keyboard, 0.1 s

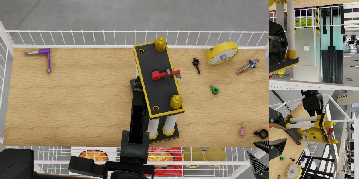R 242 839 185, -71 35 61, 65 -1 76, 20. L 11 855 337, 9 -1 100, 1 -100 -1, 12. Camera 1025, 0 94 35, 100 0 0

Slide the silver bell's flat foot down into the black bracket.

R> x1 L> d1 x12
